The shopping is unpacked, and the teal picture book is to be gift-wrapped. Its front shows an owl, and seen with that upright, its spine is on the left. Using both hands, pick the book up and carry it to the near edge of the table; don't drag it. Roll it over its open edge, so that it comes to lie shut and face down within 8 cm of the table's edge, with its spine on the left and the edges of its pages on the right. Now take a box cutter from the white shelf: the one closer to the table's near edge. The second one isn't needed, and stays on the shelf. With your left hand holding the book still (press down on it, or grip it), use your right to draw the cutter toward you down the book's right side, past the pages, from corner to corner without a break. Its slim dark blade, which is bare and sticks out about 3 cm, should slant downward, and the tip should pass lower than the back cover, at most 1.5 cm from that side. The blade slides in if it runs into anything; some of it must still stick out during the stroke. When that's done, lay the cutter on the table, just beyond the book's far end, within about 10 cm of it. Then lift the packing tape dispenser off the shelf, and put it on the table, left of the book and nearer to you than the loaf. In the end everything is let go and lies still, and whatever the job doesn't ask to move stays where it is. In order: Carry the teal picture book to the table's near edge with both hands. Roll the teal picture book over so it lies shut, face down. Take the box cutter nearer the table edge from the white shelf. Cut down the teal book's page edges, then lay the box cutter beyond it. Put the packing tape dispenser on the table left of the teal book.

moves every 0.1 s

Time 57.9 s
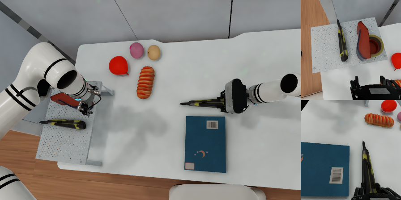C567 R508725316447583517508485599031e570628260 L404671309472595510529499596060e394581262

R499506500 L463496504502501510500
R499504500 L475498502501500506500
R499503498500500500516 L490499501e497504498
R500503498500500500516 L498500500e498505499
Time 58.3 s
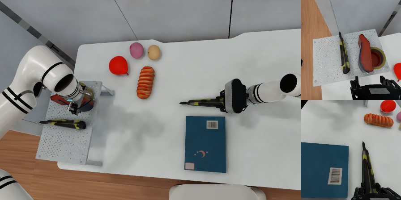C567 R507725317447583518509485598037e568629260 L396670309465593511529500596060e393581261

R501503498500500499514
R501502499
hold
hold
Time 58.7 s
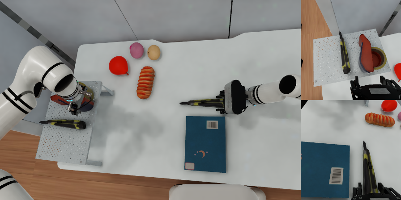C567 R507726316447583517509485598045e570628260 L396670309465593511529500596060e392581260

hold
R506487499
R511472497
R516468501
R522470501
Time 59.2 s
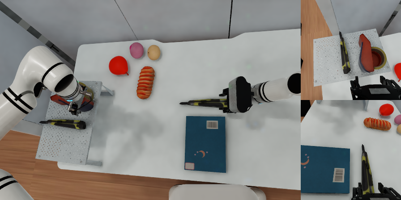C567 R511717314447583517509486599045e579622260 L396670309465593511529500596060e392581261

R523472497
R523474496
R516485498
R513489497
